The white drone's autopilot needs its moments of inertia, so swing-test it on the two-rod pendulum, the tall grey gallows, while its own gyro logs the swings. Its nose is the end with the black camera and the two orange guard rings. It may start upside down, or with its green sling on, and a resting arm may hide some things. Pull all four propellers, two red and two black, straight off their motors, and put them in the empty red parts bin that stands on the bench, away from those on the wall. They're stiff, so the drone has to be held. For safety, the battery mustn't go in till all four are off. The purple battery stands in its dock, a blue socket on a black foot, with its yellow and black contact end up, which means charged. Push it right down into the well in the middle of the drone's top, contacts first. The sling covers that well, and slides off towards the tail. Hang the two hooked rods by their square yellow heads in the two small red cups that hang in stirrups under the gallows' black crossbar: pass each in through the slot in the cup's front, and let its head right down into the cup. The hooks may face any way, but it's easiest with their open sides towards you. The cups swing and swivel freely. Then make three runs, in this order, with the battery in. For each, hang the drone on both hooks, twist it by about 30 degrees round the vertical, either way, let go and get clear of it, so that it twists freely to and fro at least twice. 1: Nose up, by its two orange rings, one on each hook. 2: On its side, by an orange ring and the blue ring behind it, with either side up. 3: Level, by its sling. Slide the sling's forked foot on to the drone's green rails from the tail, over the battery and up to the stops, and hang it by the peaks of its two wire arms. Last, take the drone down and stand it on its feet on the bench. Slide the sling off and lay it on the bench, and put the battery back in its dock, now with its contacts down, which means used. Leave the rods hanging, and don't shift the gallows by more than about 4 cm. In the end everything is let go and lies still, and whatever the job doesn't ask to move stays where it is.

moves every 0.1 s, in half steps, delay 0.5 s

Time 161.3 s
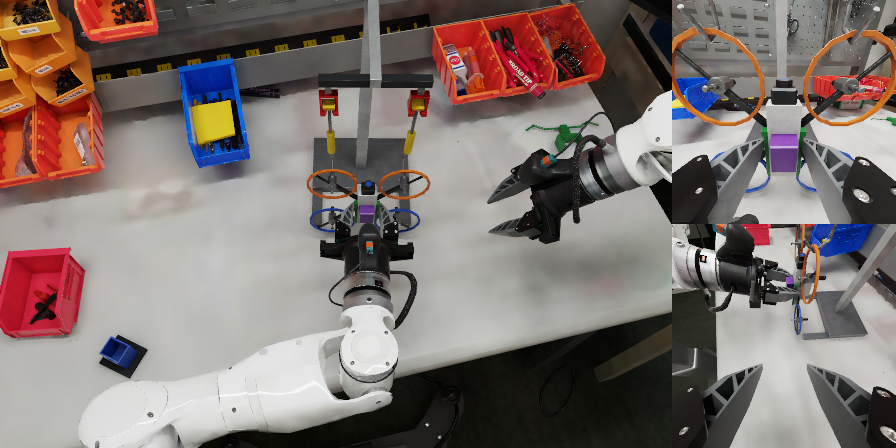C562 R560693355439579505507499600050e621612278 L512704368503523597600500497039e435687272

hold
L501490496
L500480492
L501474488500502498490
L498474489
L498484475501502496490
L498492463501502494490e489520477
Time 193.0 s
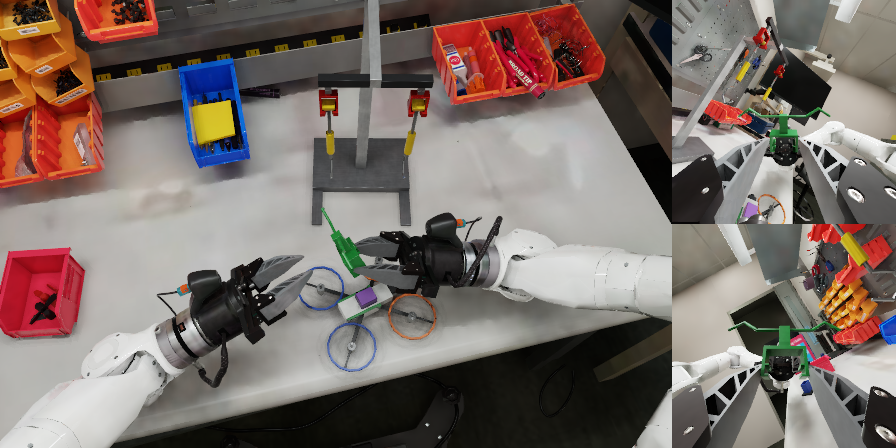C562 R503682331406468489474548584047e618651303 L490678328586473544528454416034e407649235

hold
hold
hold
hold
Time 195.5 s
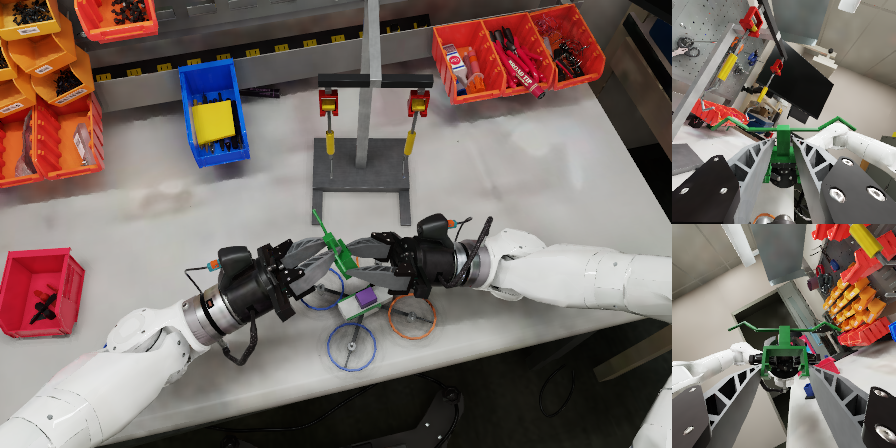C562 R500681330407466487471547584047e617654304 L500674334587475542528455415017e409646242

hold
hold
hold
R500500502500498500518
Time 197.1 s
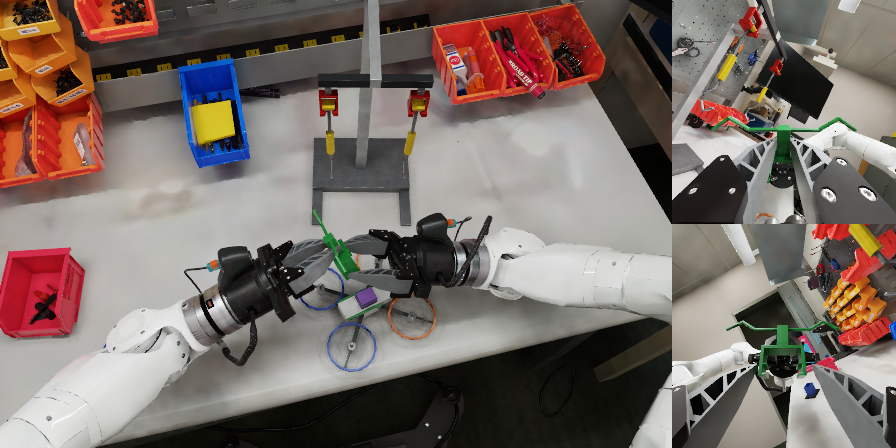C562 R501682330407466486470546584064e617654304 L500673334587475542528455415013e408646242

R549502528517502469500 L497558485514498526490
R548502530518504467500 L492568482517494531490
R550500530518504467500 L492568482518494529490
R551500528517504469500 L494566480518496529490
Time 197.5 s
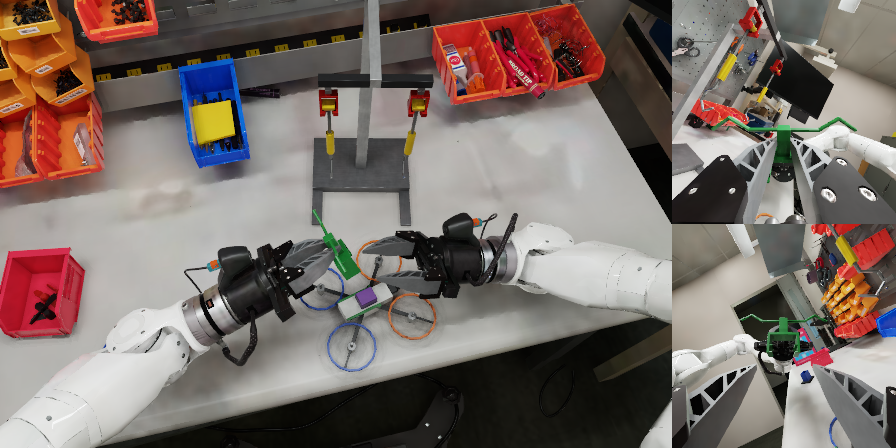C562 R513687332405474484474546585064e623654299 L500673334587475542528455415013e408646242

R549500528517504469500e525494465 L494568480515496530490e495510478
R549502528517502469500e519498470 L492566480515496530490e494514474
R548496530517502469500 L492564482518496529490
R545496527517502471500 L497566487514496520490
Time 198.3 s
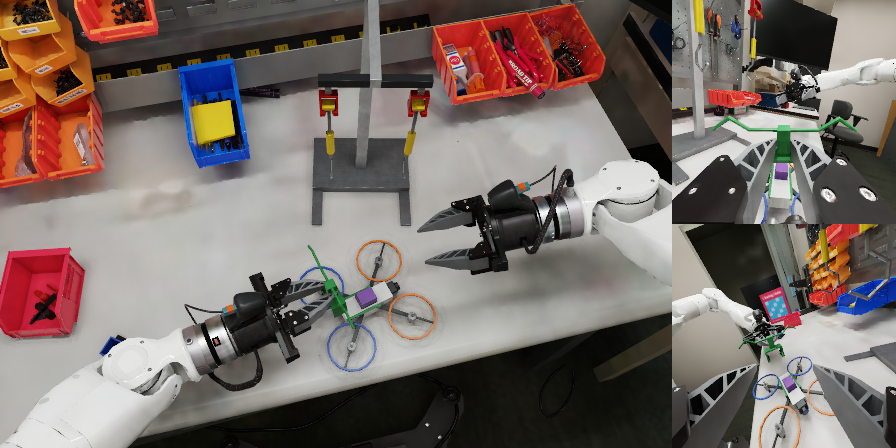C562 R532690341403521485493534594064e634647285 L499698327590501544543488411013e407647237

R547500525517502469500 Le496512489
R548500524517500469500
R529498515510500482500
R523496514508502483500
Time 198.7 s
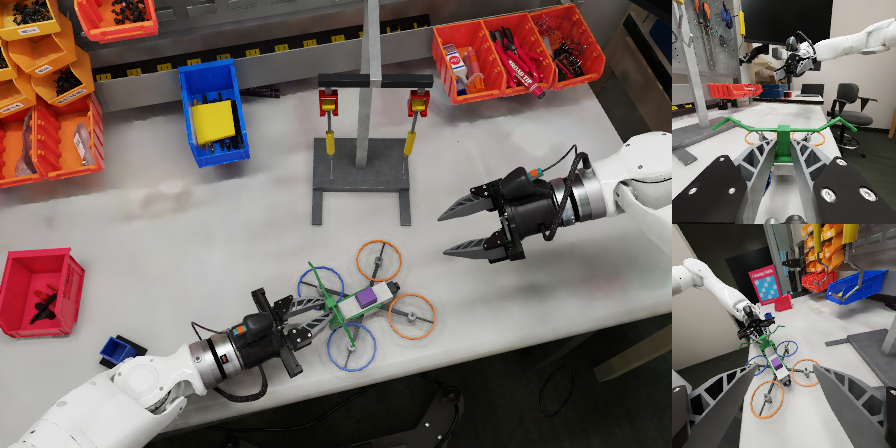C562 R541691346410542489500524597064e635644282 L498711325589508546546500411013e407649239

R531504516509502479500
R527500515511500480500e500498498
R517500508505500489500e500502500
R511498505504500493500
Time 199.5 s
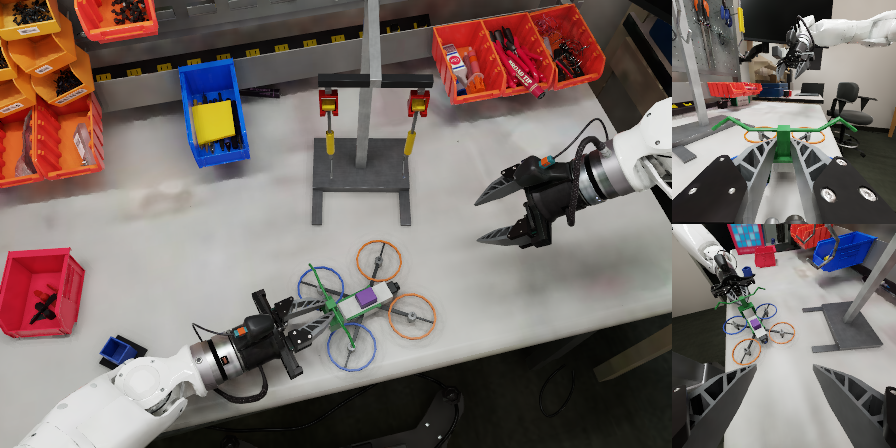C562 R555692353430571500506506600064e635640280 L498712325589508546546500411013e407650239

R515502506504502491500 Le498510491
R511500505504502491500
R505500503
hold
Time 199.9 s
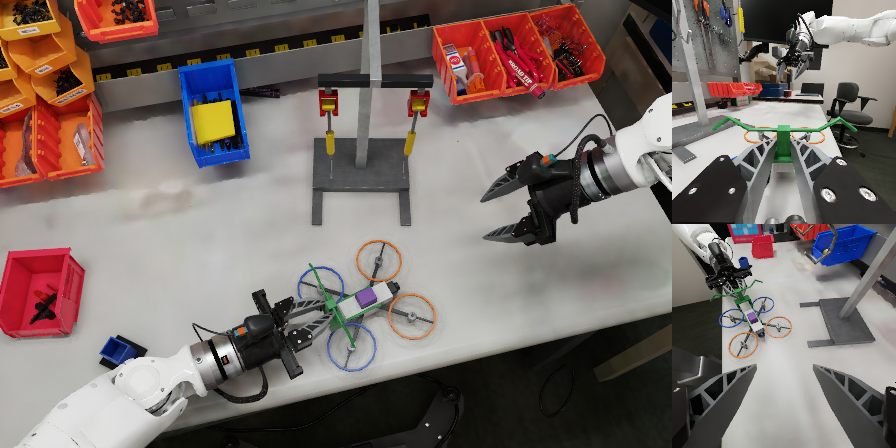C562 R557692354433575502507503600064e635639280 L498712325589508546546500411013e407650239

hold
hold
hold
hold
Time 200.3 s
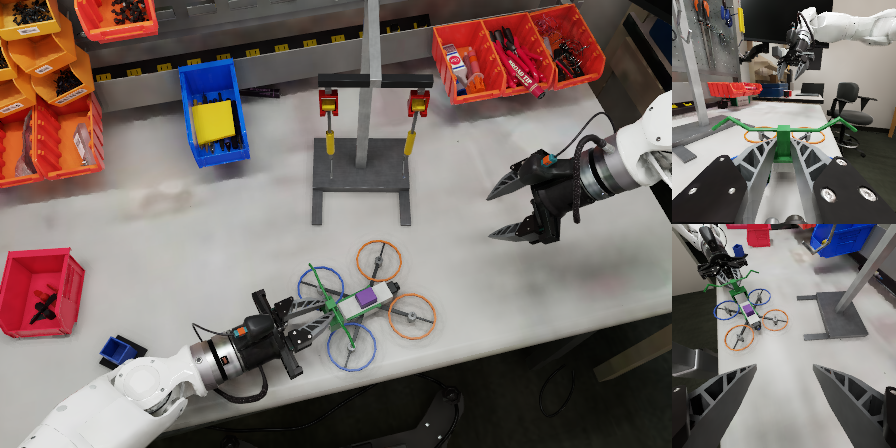C562 R560692355438579505507500600064e635639280 L498712325589508546546500411013e407651238

hold
hold
L501504502500508498490
L501506504500518498490
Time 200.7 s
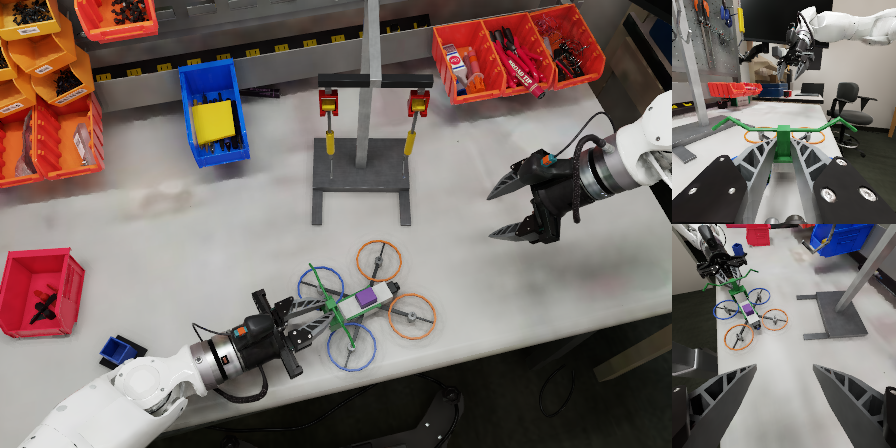C562 R560693355439579505507499600064e635638280 L498712325589508546546500411013e407651238

L498510510500520498490
L498510510502520499490
L506510510500512500490
L514506511e504516511
L511500505e499516498
L504498501
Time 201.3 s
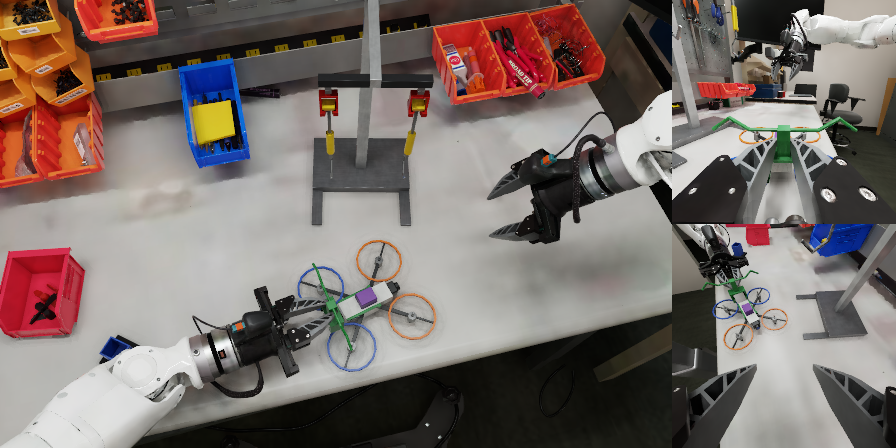C562 R560693355439579505507499600064e635638280 L499712324592507540540500408013e408652241

L503500495
L506500493
L505500495500492498490
L505500497500484500490
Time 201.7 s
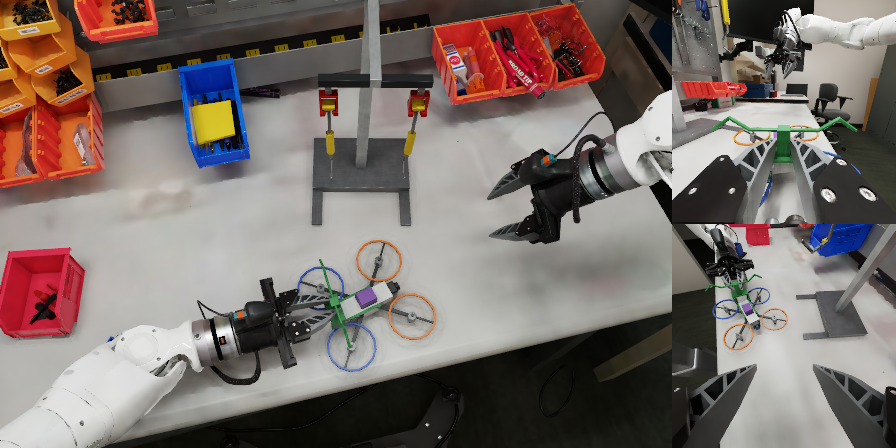C562 R560693355439579505507499600064e635638280 L500714326595507531531500405013e410653248

L507498496500482500490
L511498496500482498490e490510465
L514500501500488498490e494512480
L514500503
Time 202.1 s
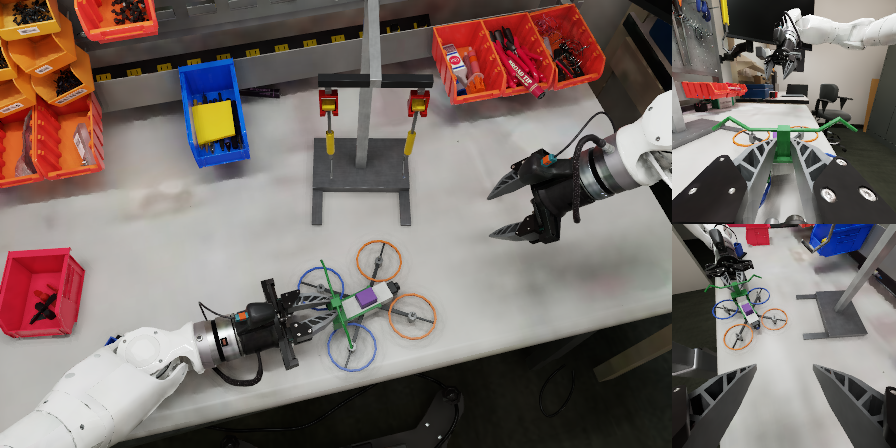C562 R560693355439579505507499600064e635638280 L500713326594506532533500405013e409654247

L515500506
L513500505498498500490
L508500502
hold
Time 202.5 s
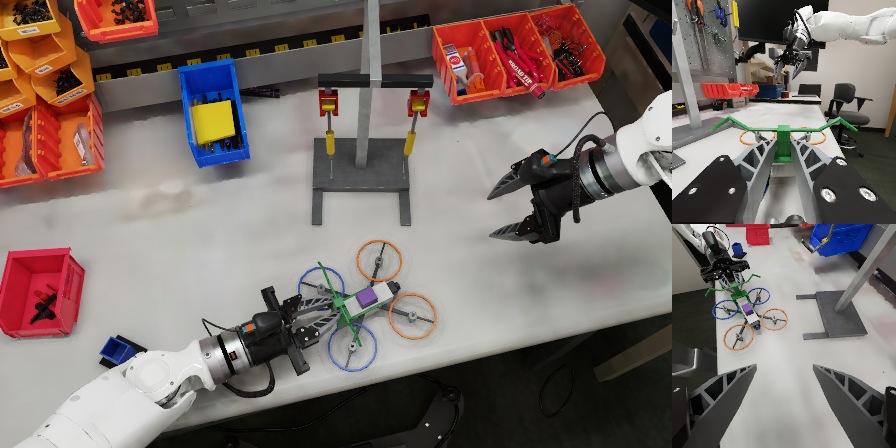C562 R560693355439579505507499600064e635638280 L502713326590506544544501410013e408655241

hold
hold
L517500508
L529500515
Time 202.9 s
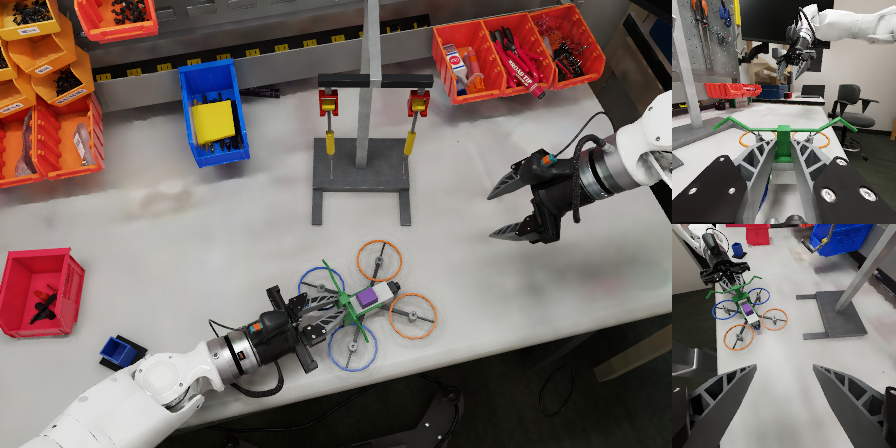C562 R560693355439579505507499600064e635638280 L504713327589506546546500411013e408656242

L526502510
L521502509500500502490
L518500510
L519500508
L517500508
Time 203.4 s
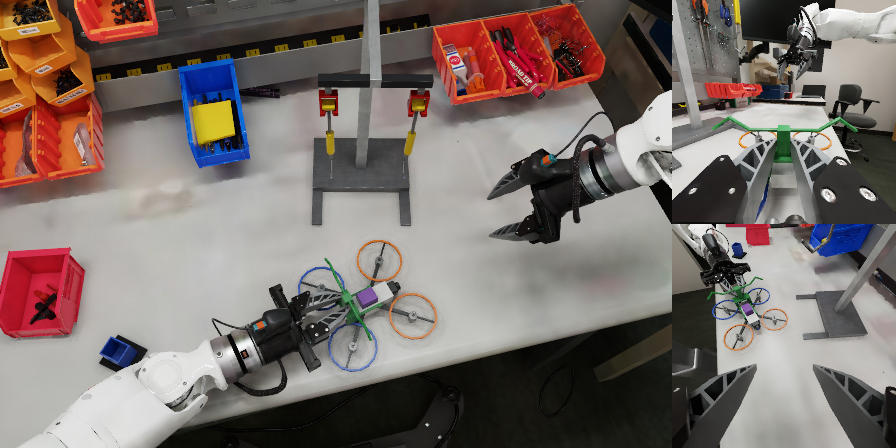C562 R560693355439579505507499600064e635638280 L505713328588506546546500411013e408656243

L511502505
L509502504
L511500507
L513500507
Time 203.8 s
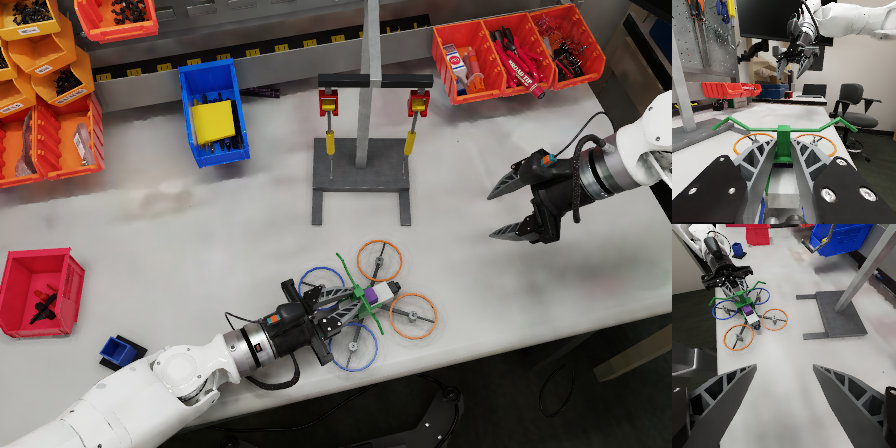C562 R560693355439579505507499600064e635638280 L510713331588507546546500411013e409656247

L511500507
L505500503
hold
hold
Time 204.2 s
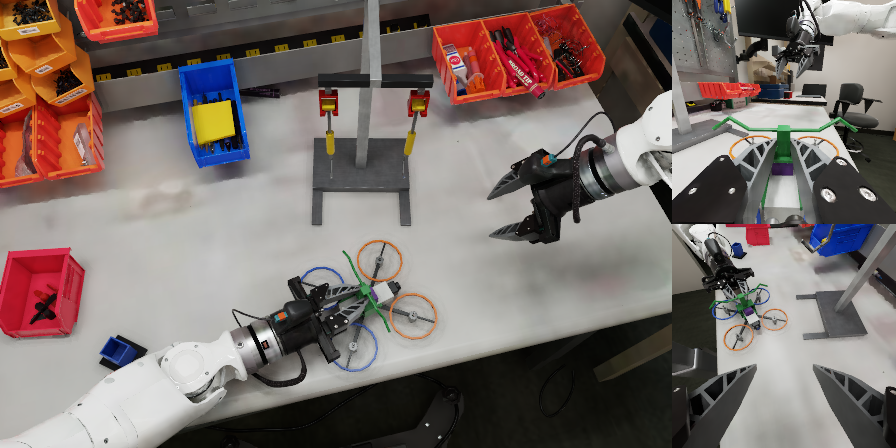C562 R560693355439579505507499600064e635638280 L512714332588507546546500411013e410656249

hold
L499476506500494500490
L500452508500490500490
L501442515502482499490
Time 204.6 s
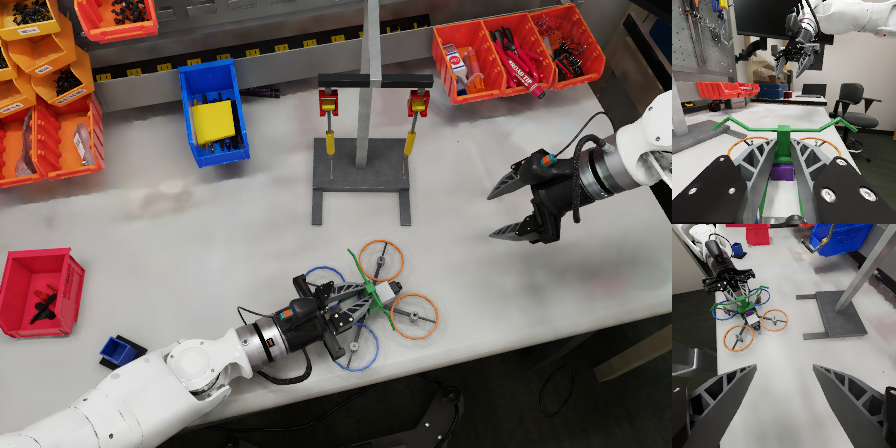C562 R560693355439579505507499600064e635638280 L514714332589507546546501411013e411656250

L499444522502474499490
L501452521502470499490
L503452523502468499490
L505456522502466499490
L505454522502466499490
L510456519502468499490e507510524
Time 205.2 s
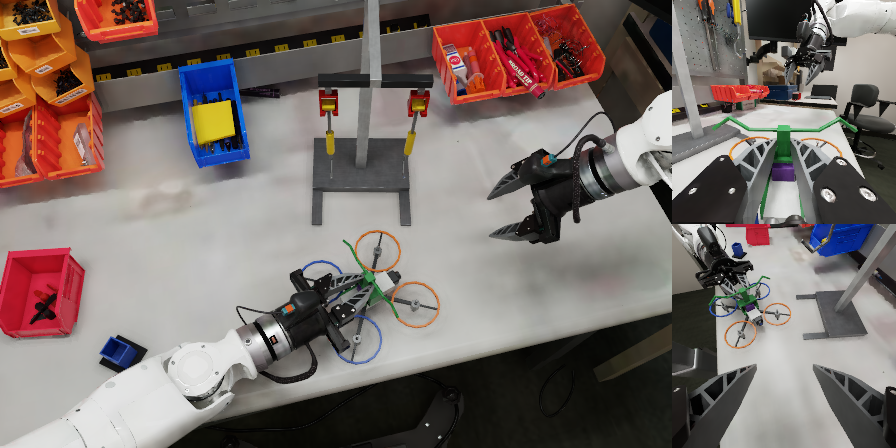C562 R560693355439579505507499600064e635638280 L513708335584508553554500416013e409654247

L510458521502468499490e514512538
L510460519503468497490
L512460519500468498490
L514460520500468498490
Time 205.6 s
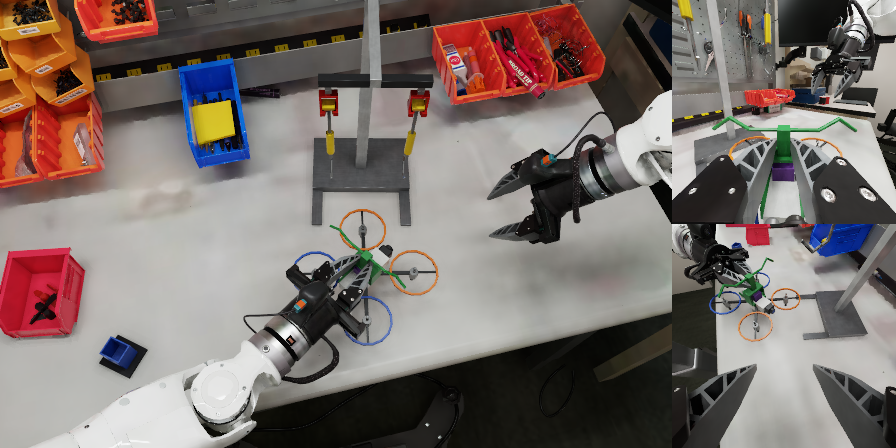C562 R560693355439579505507499600064e635638280 L512700342565508576576501435013e409653245

L513456522502470499490
L513460522502470499490
L511458523502468499490
L511458525502468499490e572526577
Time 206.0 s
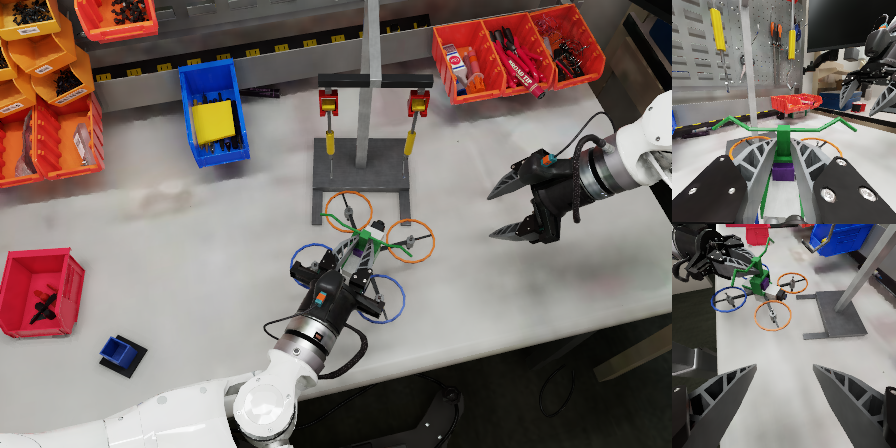C562 R560693355439579505507499600064e635638280 L511693347542508590591501458013e412654254

L513456526502468499490e568680526
L511476515501480496490
L492506506496488491490e520602486
L491514502496496493490e503522495
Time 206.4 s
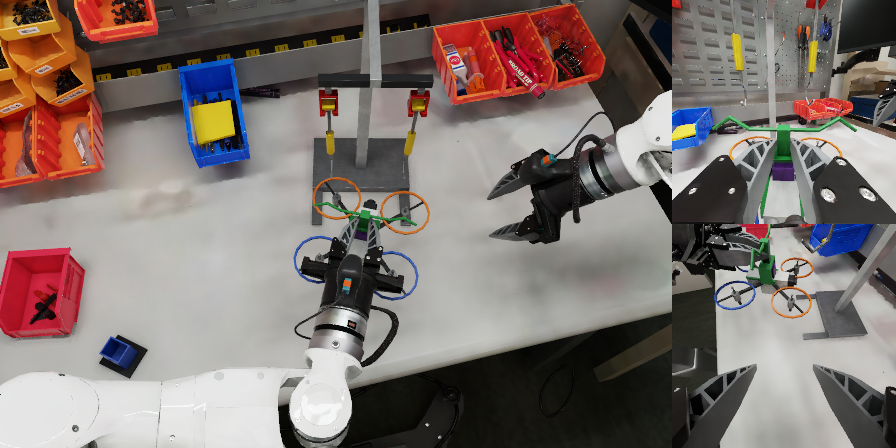C562 R560693355439579505507499600064e635638280 L510686352518508598598501482013e422657269

hold
L498494501
L500494502
L500494502
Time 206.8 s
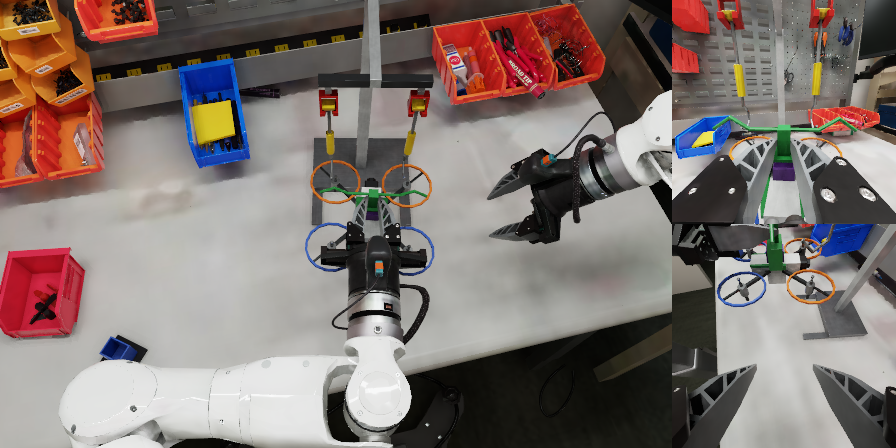C562 R560693355439579505507499600064e635638280 L512679356501506600600502499013e433675276

L500494500
L500496500
hold
hold
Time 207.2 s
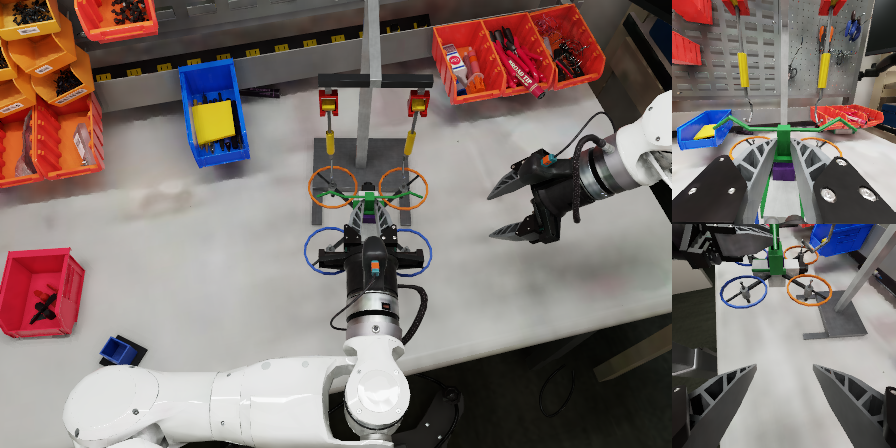C562 R560693355439579505507499600064e635638280 L511681356500507600600500500014e433678276

hold
L499498522
L498498545498500501490
L494498552
L494496544498498500490e506514499
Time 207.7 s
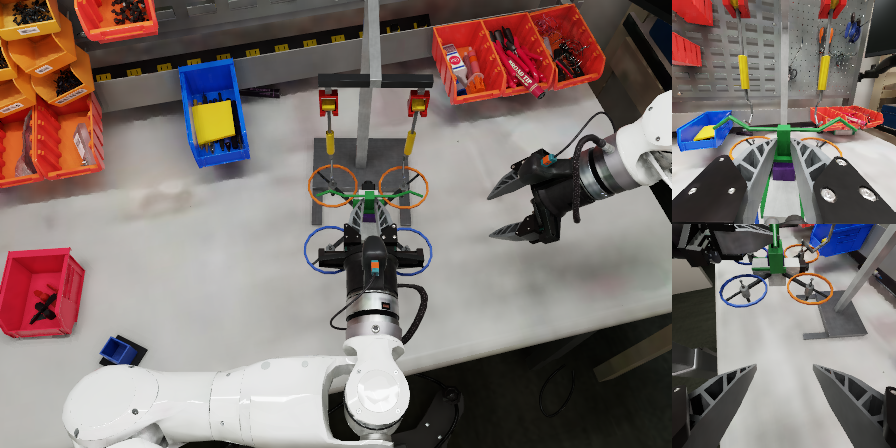C562 R560693355439579505507499600064e635638280 L511680356500507600600500500014e433677276

L496500534496500499490e507520497
L497514522
L497522514
L499520506
L501518504
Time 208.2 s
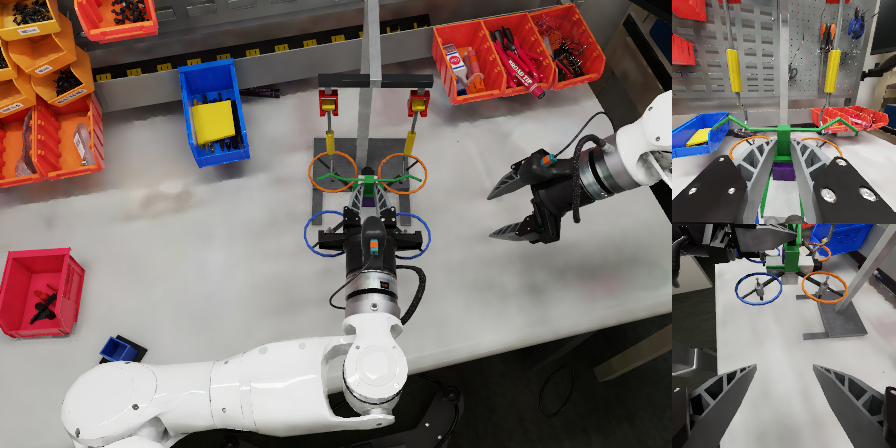C562 R560693355439579505507499600064e635638280 L511679364501508600600500499014e433677276

L501518506e508526494
L501520506e508530492
L499520504
L501516502
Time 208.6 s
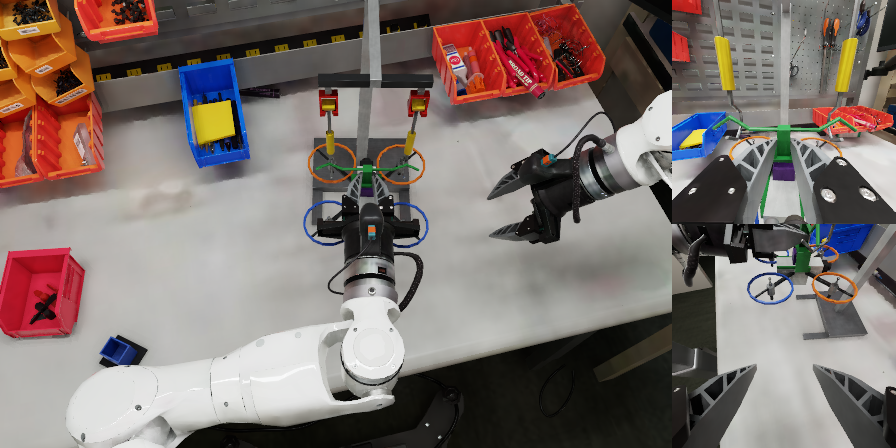C562 R560693355439579505507499600064e635638280 L511681368501509600600500499014e434679276

L502512500
L502510499
L500508498e503512497
L500506500e503512497
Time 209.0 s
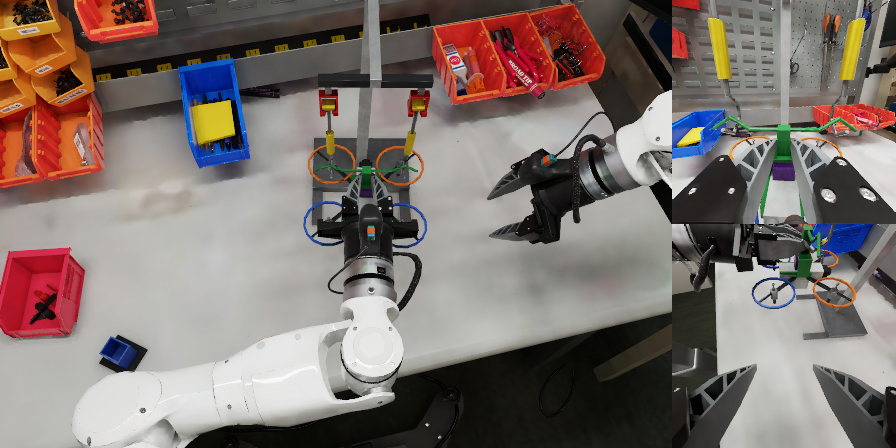C562 R560693355439579505507499600064e635638280 L511683369501509600600500499014e435683275

L500506500
hold
hold
hold
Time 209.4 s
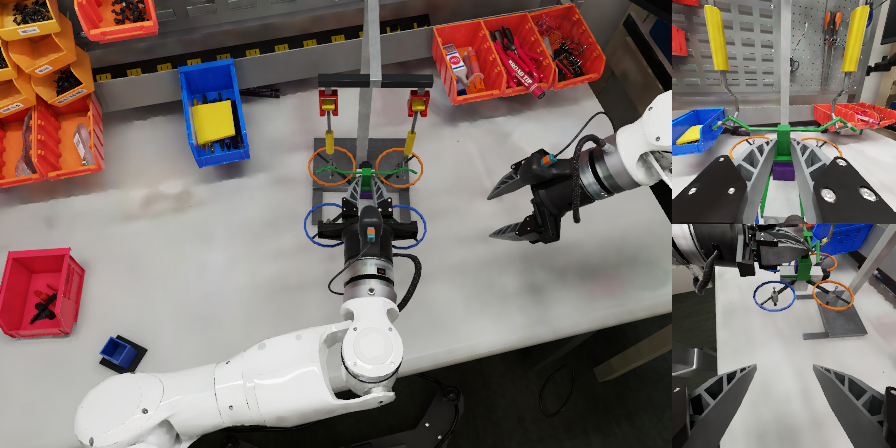C562 R560693355439579505507499600064e635638280 L511685370501509600600500499014e435683274

L502502500500514500490
L502500499500526500490
L490500500500528502490
L490498500500530502490
L487498501500530500490
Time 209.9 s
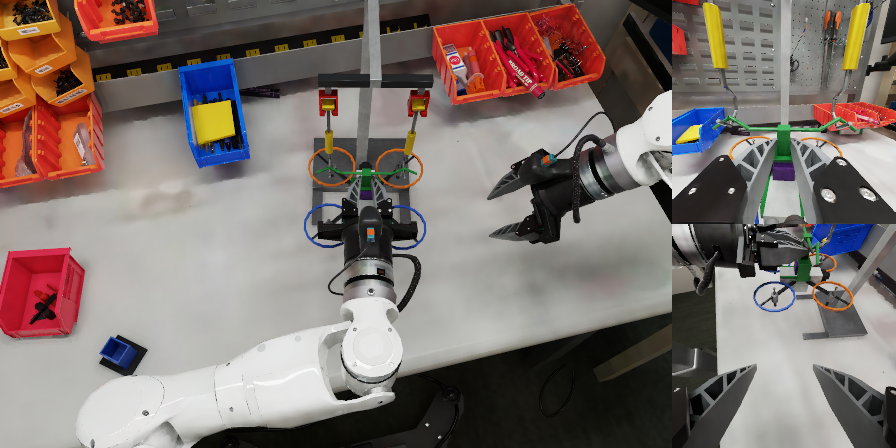C562 R560693355439579505507499600064e635638280 L511685370501509600600500499014e434684273

L487498501500528500490
L487498503500528500490
L487498503500530500490
L485498505500528500490
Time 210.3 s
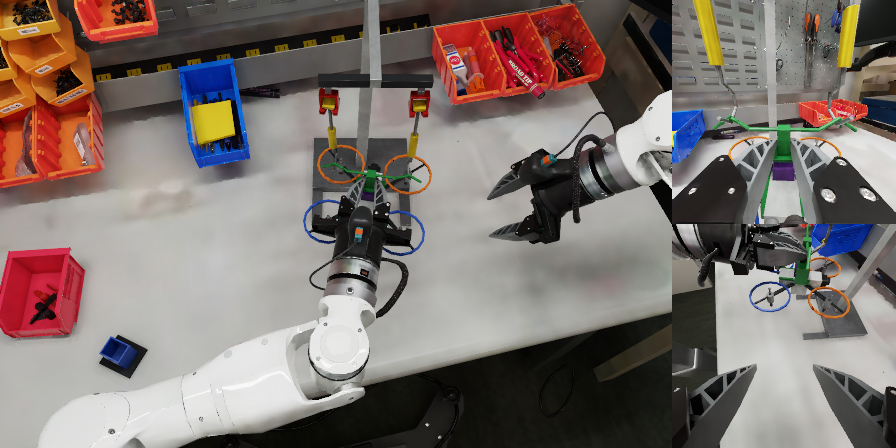C562 R560693355439579505507499600064e635638280 L513686369520510597598500480014e426681266

L484498507500528500490
L488500506500514500490
L486500507e499506494
L490500489498500500519
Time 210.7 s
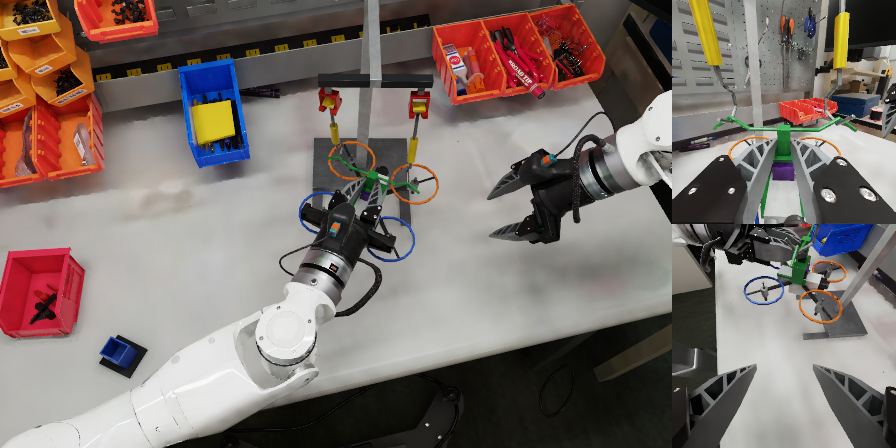C562 R560693355439579505507499600064e635638280 L513685368543509590590500457014e417675257

L485500476499502498519
L466502451500500500515
L451508429
L447506420505500495500
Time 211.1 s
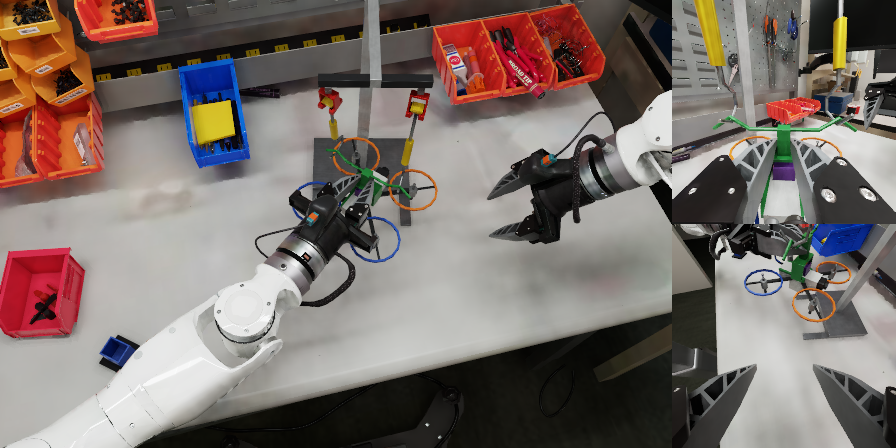C562 R560693355439579505507499600064e635638280 L511685369556509582583501444014e413672252

L445508419513500489500
L445516419515498487500
L445520419513498487500
L466518451506500493500
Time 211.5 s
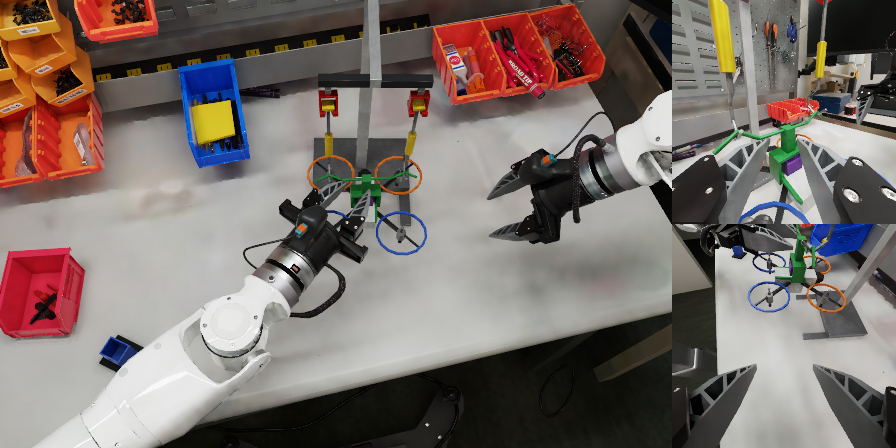C562 R560693355439579505507499600064e635638280 L507684362556509582582501443031e410671244

L485520484
L499506498
L498506500
L498504500
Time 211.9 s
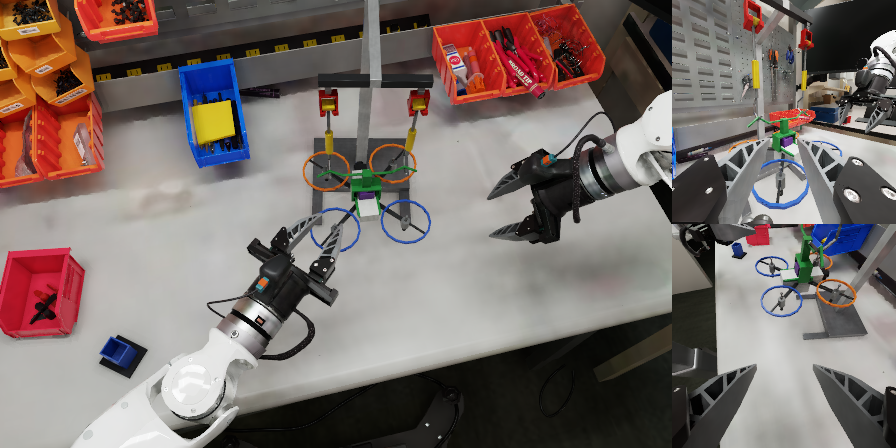C562 R560693355439579505507499600064e635638280 L496682346557494582582502443031e406666227

L498504500
L498504500
hold
hold
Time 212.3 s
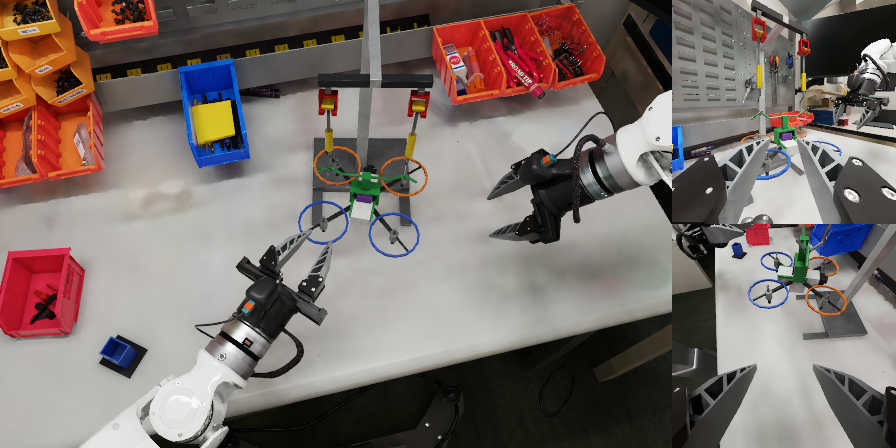C562 R560693355439579505507499600064e635638280 L494684342557492582582501443031e406664221

hold
hold
hold
hold
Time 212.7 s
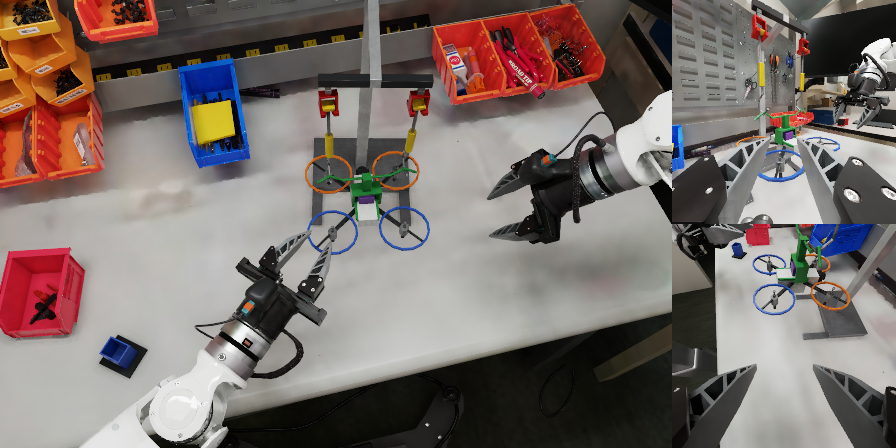C562 R560693355439579505507499600064e635638280 L494684342557492582582501443031e406664221

hold
hold
hold
hold
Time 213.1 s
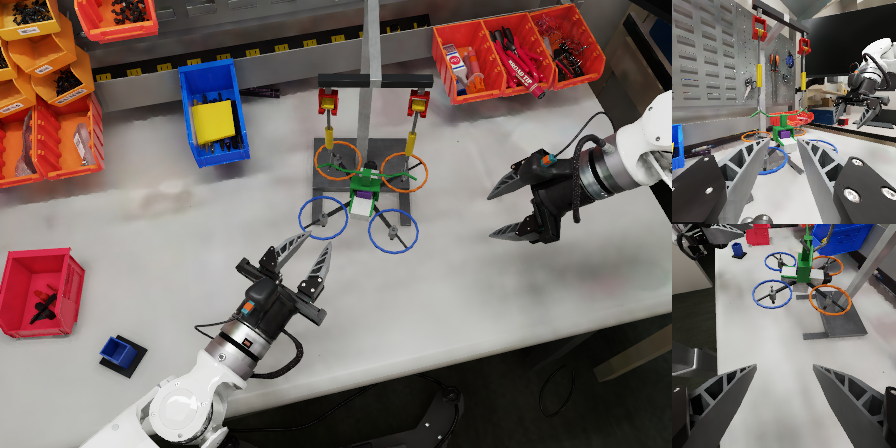C562 R560693355439579505507499600064e635638280 L493685342557492582582501443031e406664221

hold
hold
hold
hold
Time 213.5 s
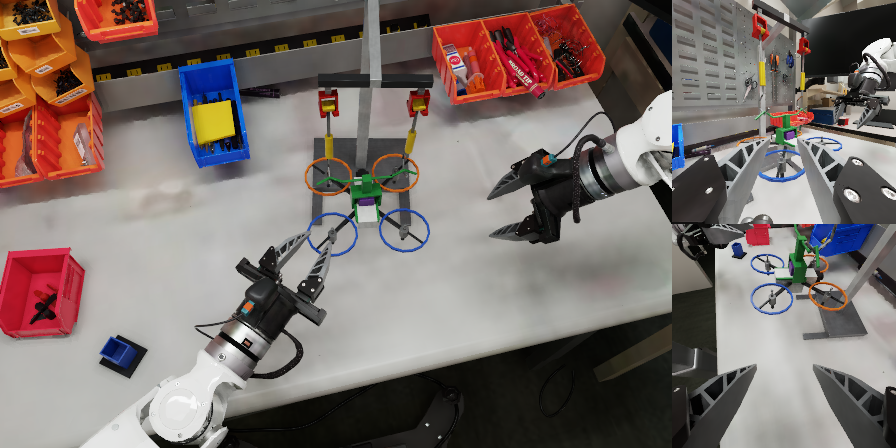C562 R560693355439579505507499600064e635638280 L493685342557492582582501443031e406664221

hold
hold
hold
hold
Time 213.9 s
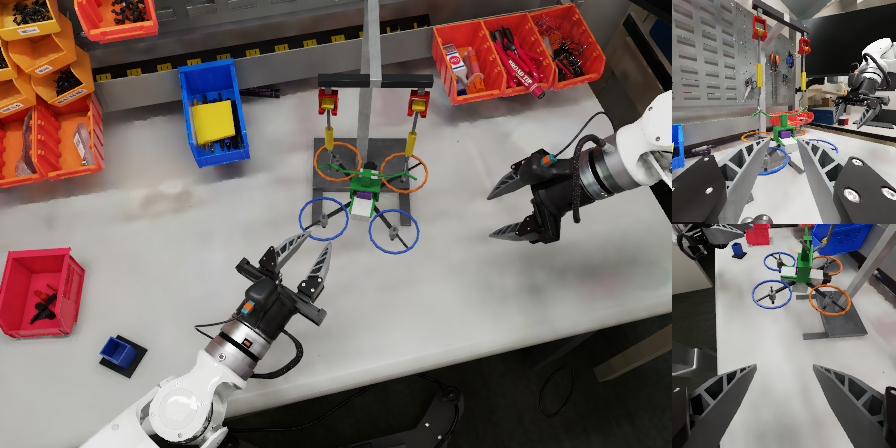C562 R560693355439579505507499600064e635638280 L493685342557492582582501443031e406664221

hold
hold
hold
hold
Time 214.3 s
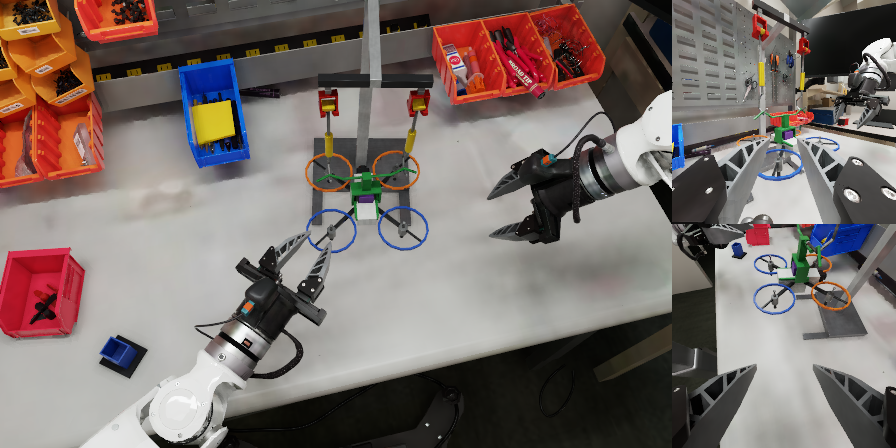C562 R560693355439579505507499600064e635638280 L493685342557492582582501443031e406664221

hold
hold
hold
hold
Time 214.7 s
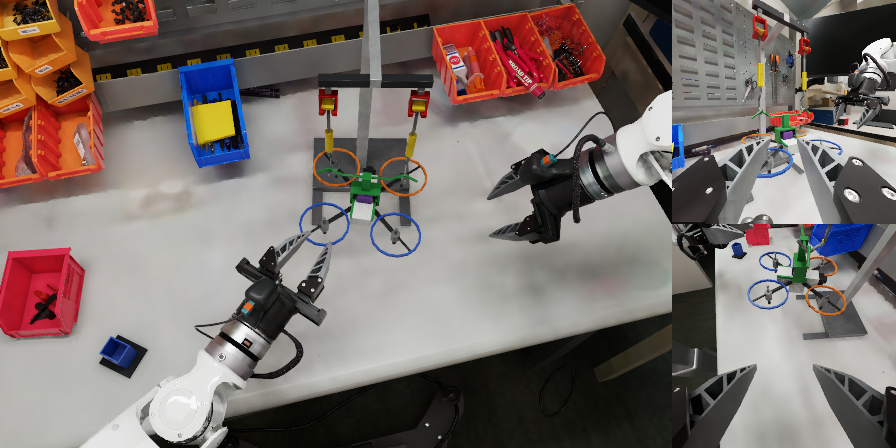C562 R560693355439579505507499600064e635638280 L493685342557492582582501443031e406664221

hold
hold
hold
hold
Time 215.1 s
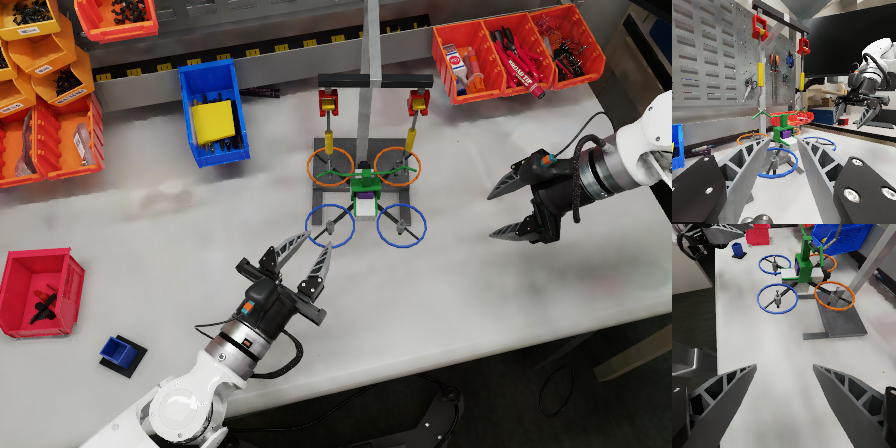C562 R560693355439579505507499600064e635638280 L493685342557492582582501443031e406664221

hold
hold
hold
hold
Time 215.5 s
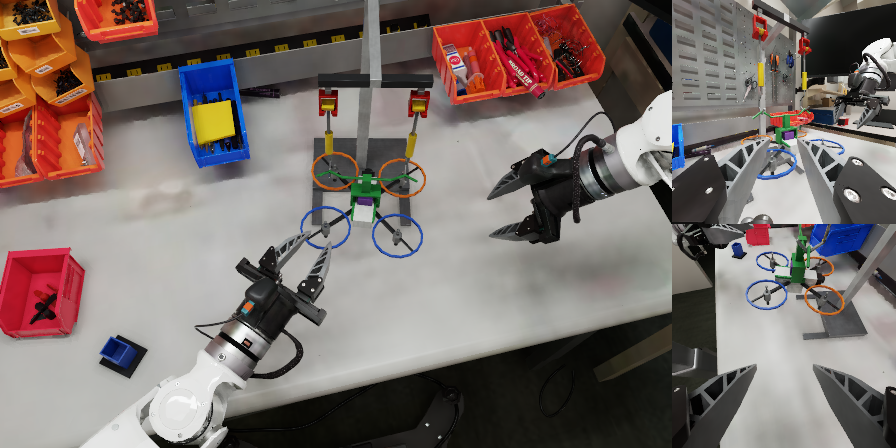C562 R560693355439579505507499600064e635638280 L493685342557492582582501443031e406664221

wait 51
L515500514496486501514
L530500528491470502514
L552492523494470501507
L554490523494472501500
L554492523494472501500
L554488525494472499500
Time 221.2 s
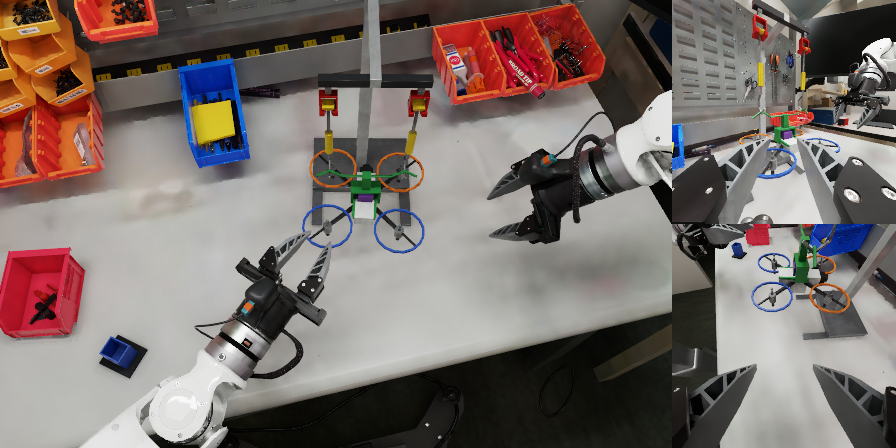C562 R560693355439579505507499600064e635638280 L493685343554493584584501446034e406665223

L553488527494472499500
L553490529494472501500
L548492534496474501500
L542492539496480499500e596554572
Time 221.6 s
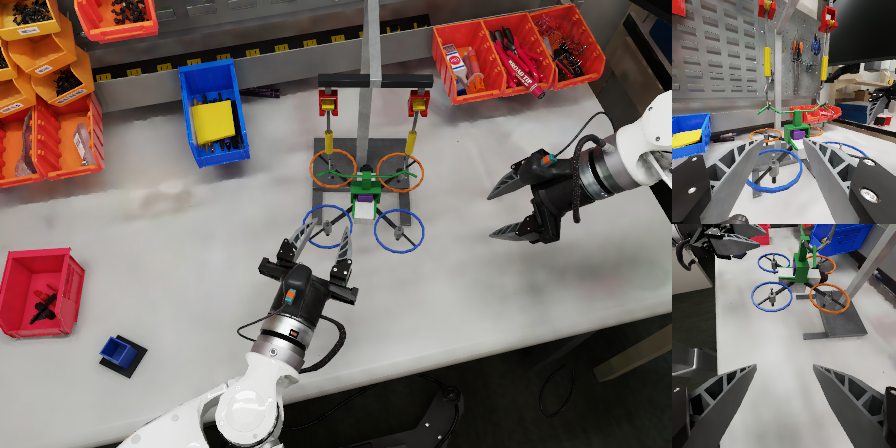C562 R560693355439579505507499600064e635638280 L498686350531500595595500469044e410674237

L526496545496486499500e572544542
L515500542498490500500
L504502534498494500500
L504500528
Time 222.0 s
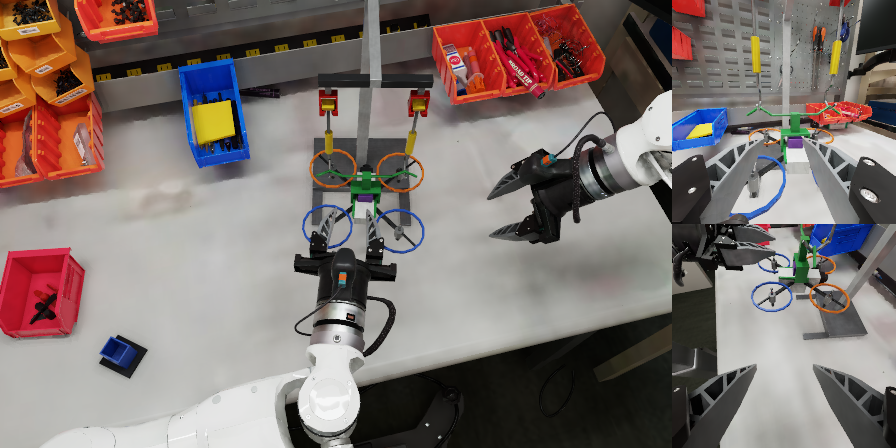C562 R560693355439579505507499600064e635638280 L506686356509506599600500491044e424687259

L500496525e515518497
L499496522e516522493
L498502518
L498502516
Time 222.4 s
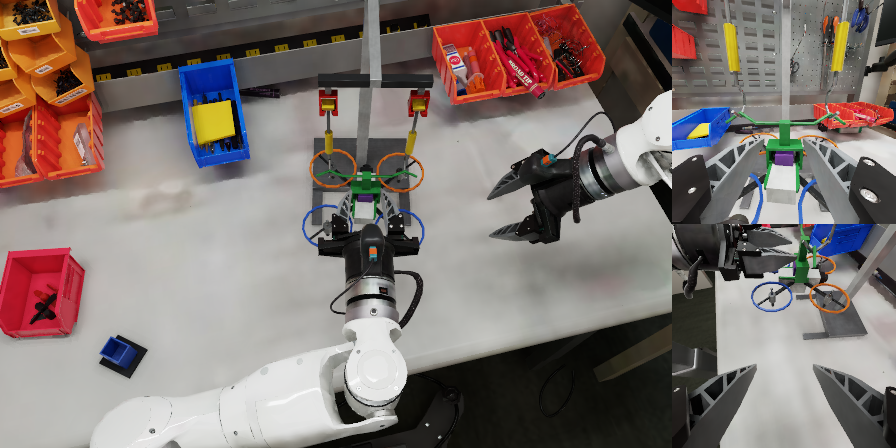C562 R560693355439579505507499600064e635638280 L511686364499508600600501501044e437694269

L499498514
L499496514
L499496512e513514497
L501496506502498500460e512516494
